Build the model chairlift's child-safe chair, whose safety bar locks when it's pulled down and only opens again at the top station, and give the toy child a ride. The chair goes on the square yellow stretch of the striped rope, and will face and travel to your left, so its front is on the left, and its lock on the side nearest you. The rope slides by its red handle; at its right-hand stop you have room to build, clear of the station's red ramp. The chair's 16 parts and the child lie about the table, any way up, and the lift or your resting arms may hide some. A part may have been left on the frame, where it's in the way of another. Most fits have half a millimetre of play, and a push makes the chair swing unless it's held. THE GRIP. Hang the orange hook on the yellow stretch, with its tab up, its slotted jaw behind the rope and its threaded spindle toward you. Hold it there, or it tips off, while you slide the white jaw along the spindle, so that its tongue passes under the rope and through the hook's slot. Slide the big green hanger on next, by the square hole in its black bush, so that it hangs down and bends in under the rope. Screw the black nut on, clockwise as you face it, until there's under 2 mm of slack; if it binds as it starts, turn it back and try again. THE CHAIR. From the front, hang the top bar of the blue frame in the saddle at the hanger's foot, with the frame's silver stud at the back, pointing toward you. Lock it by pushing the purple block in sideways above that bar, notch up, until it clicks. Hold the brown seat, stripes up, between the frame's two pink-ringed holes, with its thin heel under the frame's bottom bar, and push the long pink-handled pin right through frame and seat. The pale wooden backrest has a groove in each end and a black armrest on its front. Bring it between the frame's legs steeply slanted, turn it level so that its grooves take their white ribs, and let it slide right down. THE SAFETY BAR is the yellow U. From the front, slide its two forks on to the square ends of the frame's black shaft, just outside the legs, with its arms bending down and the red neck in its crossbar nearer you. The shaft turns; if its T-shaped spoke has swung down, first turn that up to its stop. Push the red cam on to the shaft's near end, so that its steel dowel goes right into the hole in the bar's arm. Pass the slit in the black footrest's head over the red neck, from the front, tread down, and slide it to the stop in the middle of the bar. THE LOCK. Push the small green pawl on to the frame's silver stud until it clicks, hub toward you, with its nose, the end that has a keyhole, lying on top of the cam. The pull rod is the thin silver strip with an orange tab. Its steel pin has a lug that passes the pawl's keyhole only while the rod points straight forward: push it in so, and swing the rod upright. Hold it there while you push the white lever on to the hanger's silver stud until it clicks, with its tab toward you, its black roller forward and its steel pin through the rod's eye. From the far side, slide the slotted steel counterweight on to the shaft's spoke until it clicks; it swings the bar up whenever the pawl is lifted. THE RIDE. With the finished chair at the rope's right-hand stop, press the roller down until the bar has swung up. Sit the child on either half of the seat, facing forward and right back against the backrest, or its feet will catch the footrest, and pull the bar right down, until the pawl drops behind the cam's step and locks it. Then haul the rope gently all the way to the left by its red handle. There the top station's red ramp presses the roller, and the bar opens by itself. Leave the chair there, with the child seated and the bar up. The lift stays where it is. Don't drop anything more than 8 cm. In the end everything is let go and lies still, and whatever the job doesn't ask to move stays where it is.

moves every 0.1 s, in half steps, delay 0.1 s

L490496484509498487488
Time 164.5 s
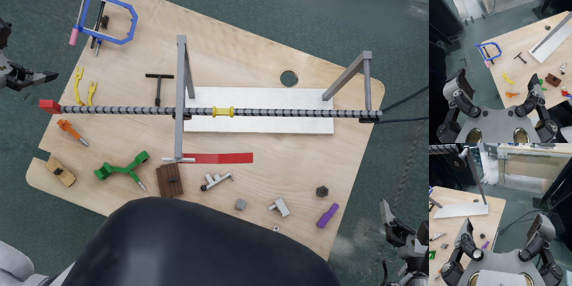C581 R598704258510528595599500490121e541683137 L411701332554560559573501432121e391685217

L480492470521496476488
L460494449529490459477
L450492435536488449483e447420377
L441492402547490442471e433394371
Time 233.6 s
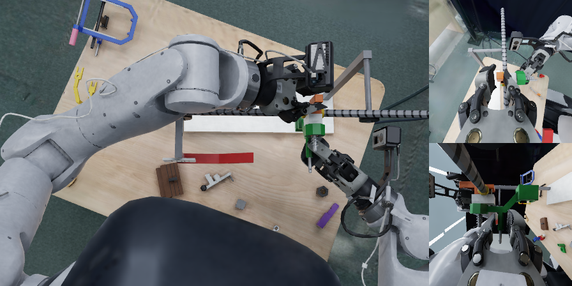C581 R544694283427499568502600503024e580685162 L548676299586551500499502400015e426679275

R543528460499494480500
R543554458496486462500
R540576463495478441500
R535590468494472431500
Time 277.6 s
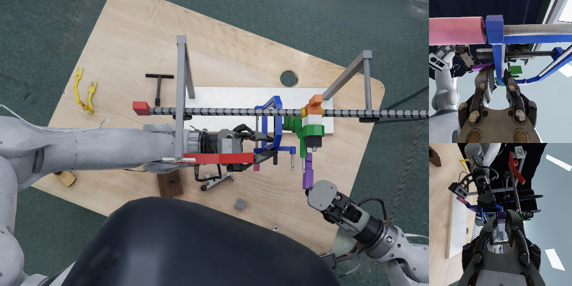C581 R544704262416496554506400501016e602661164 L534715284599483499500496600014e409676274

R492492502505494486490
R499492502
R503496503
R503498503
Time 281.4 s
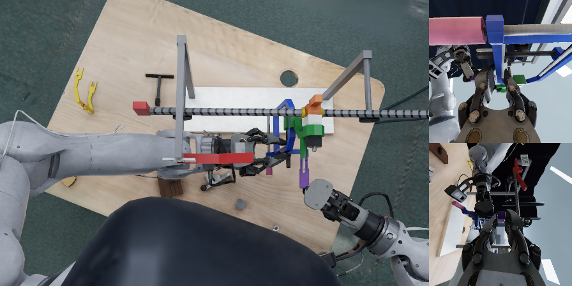C581 R543703262415500552500400499016e603658164 L541716283598482502498499600014e415679273

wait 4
L502500499
L506500498501500504490
L506504498
L504502499
L502506499
L502508499
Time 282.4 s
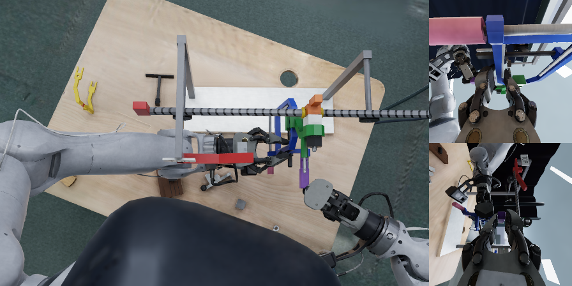C581 R543703262415500552500400499016e603658164 L542716283599484502498499600014e416679273

L506510498499502498490
L507510496
L509512496499500498490
L507512494499500496490
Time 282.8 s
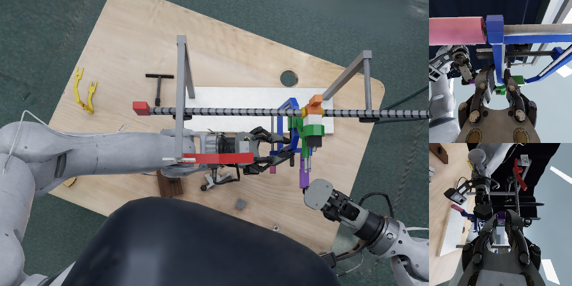C581 R543703262415500552500400499016e603658164 L544717284598482502498499600014e419680272

L509510494498500494490
L511508495500500494490
L514506496500500494490
L512506497500500492490
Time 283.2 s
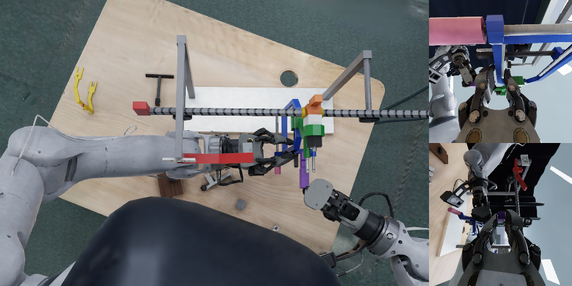C581 R543703262415500552500400499016e603658164 L546718284597477502498499600014e423682270

L512504497500500492490
L512506497500500492490
L508504498
L503506497
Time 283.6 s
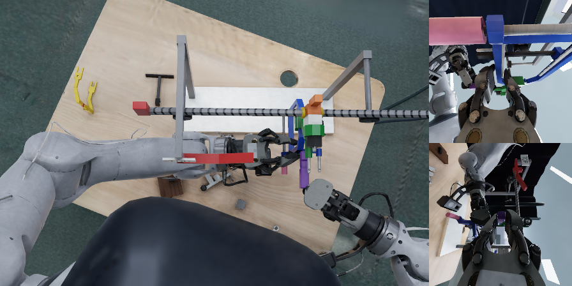C581 R543703262415500552500400499016e603658164 L548718283596471502498499600014e428683269

L499504496
L499502496
L499502496
hold
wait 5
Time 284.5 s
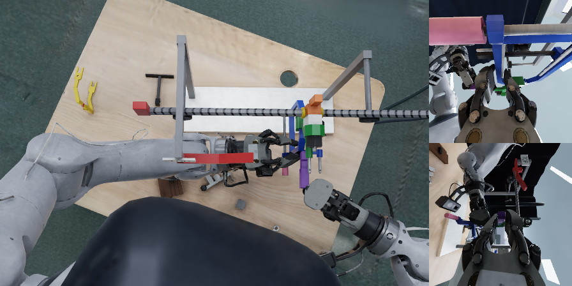C581 R543703262415500552500400499016e603659165 L548718283596471502498499600014e429684268

R500502508
R502502516504498499490
R501502518
R502502514
R499502511502500499490
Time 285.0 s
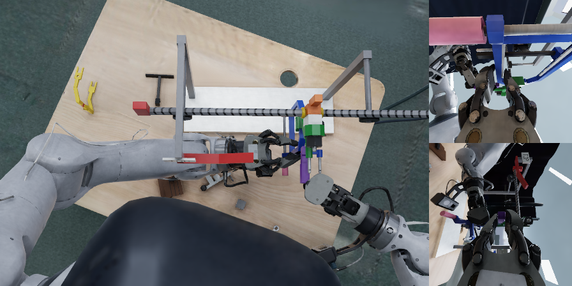C581 R544703265414499552500400497016e602661166 L548718283596471502498499600014e429684268

R501502512503498497490
R500502515
R502502516502498499490
R501502510
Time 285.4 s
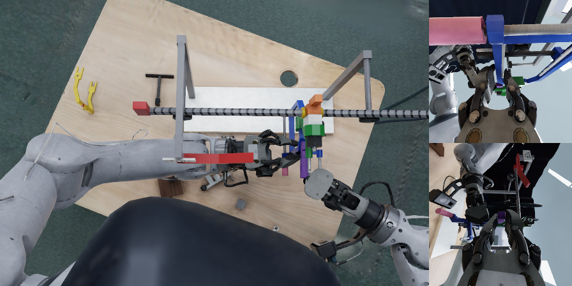C581 R544704268414498550499400495016e602663168 L548718283596471502498499600014e429684268

R499502504
hold
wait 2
R499502504498500499490
R501502510497500497490
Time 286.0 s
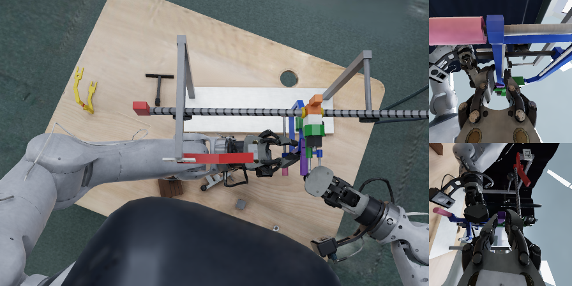C581 R544704269414499551498400495016e601664169 L548718283596471502498499600014e429684268

R499500513497500495490
R499500513495500495490
R499498511
R501500510495498497490
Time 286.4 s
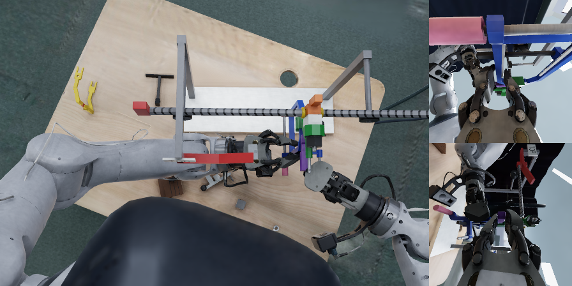C581 R544704271414503551496400498016e602664170 L548718283596471502498499600014e429684268

R498500509
R500500508
R500502506
R499502504
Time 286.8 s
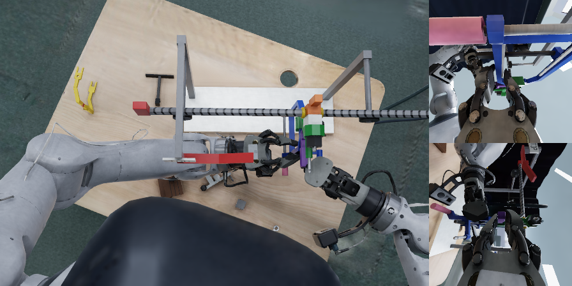C581 R544704273414504550495400500016e602665171 L548718283596471502498499600014e429684268

R499502504
R499502504
R499502504
R499502504
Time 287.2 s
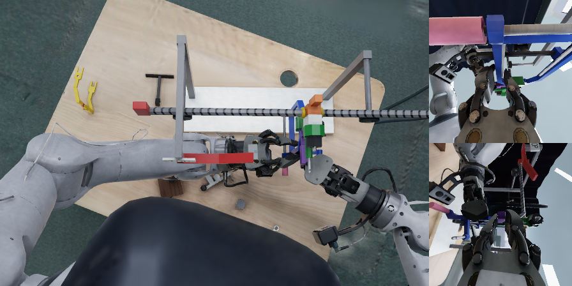C581 R544704274414504550495400500016e601665172 L548718283596471502498499600014e429684268

R500502508
R501502510
R500500506
hold
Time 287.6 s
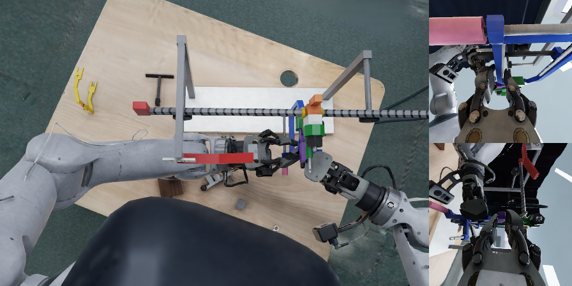C581 R544704276413504550495400500016e601666173 L548718283596471502498499600014e429684268

hold
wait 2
R501504504504500499490
R500504506506500498490
R498500509500502500490
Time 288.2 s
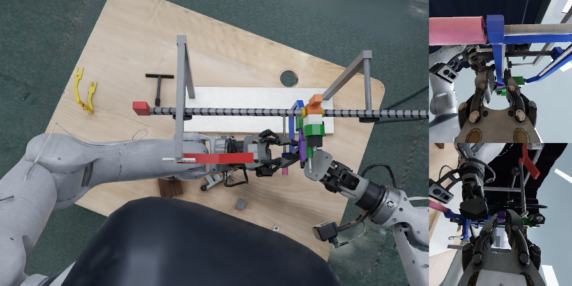C581 R544704276413504550494400498016e601667173 L548718283596471502498499600014e429684268

R499496511492504502490
R501498512494500502490
R505500513498494499490
R505502517504498501490
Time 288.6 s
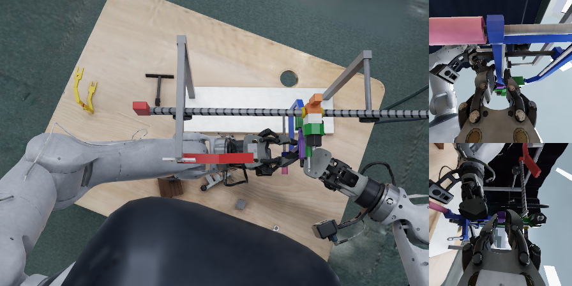C581 R544704277412505548494400501016e600668174 L548718284596471502497499600014e429684268

R501502520509504504490
R500502516503504503490
R501498510496500499490
R502498506
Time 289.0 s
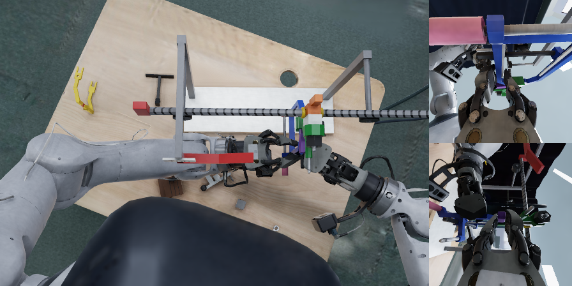C581 R544704280413504549495400500016e599669177 L548718283596471502498499600014e429684268

hold
hold
hold
R501500504
R500500508
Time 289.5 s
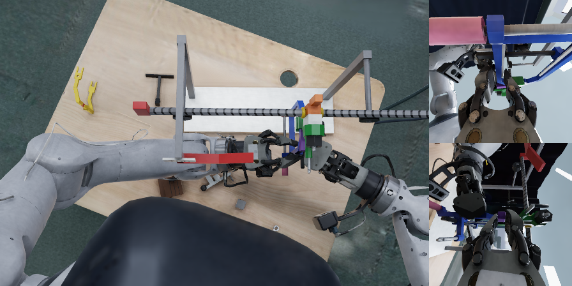C581 R544704281413504549495400500016e599670177 L548718283596471502498499600014e429684268

R499500511499500502490
R499500513
R500500508
R499500504
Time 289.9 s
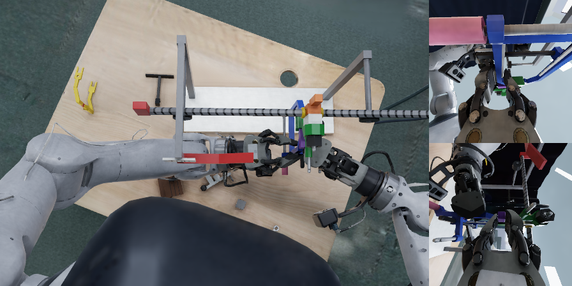C581 R544704282413504549496400500016e599670178 L548718283596471502498499600014e429684268

hold
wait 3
R501500504501502502514 L500500500500500500514
R501500504501502502510 L500500500500500500512
R501500502501502502507 L500500500500500500510
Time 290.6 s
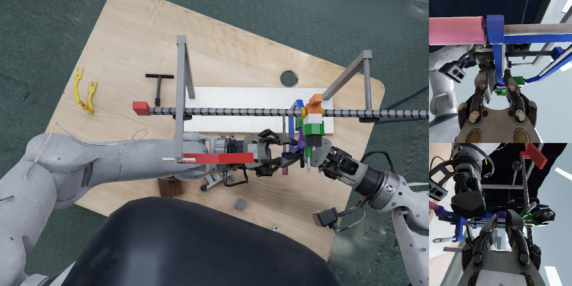C581 R544704283413504550496400501024e599670179 L548718283596471502498499600024e429684268

hold
hold
hold
hold
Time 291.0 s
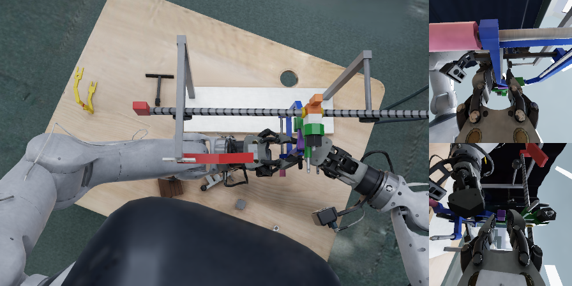C581 R544704283413503550496400501024e599670178 L548718283596471502498499600025e428684268

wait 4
R518498489 L481506499
R538498478 L461512500
R543508466484510508500 L439528495498500515500
R534516458470518520500 L427536490497500528500
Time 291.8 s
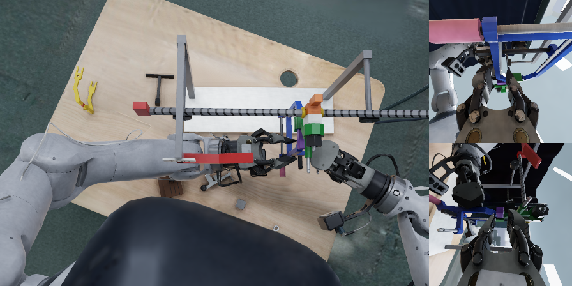C581 R549703280415502552500400503024e600668175 L542721283597475502497500600025e421682269

R508526450454524531506 L410544486494496547500
R488530454446528537506 L400552481492494562500
R473530451440526540510 L394550474491496569517e371436499
R469532452439522543507 L396548475492496570517e395436492
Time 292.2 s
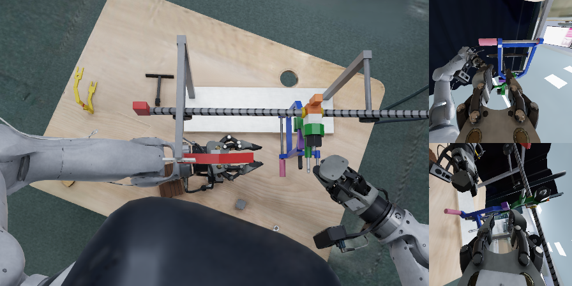C581 R550708272427502568530411534032e602661165 L522733280598518506494503600030e399673271

R467532455437518543512 L400544481491494569537
R467532459437516543508 L402546480491494569528
R465528462437512543511 L404546480494494570540
R463526462437510543507 L404548480492496570529
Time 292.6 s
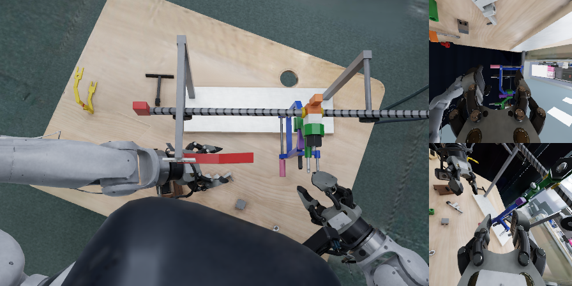C581 R544713265434512574560448561045e603655160 L501746276575566508486504599074e386663272

R464524466437508543510 L410544478491496569527
R463522468437506545507 L412542486494496566513e515506509
R464520472440504547512e496504491 L429536483495496553506e520516505
R464520472440502549509e492512494 L443530488495496545500
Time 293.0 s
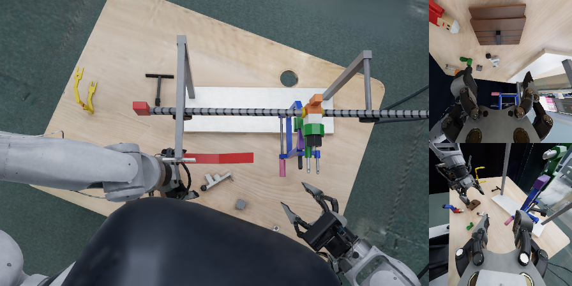C581 R538719259432523570572502569057e604653159 L481756272536593506481501598101e387661274

R463518477443504550512 L458524490497498534500
R463516479445504550507 L468518498498498525500
R461518479446502554511 L484510500499500513500
R462518481446502555507 L497504503
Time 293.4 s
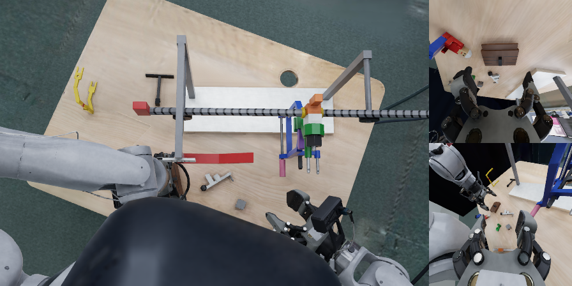C581 R530722255425524562563555555070e602657159 L474759270518598504480500598101e391663275

R462518483446504555506
R462516483448506555500
R462516483451506556500
R462516483451504558500
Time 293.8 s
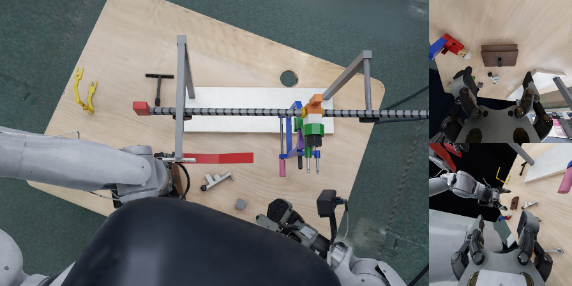C581 R523725251420515558533591523076e599664161 L474760270518598504480500598101e391663276

R463516485456506559500
R463514487459506558500
R465514486466504550500
R473512491472504543500
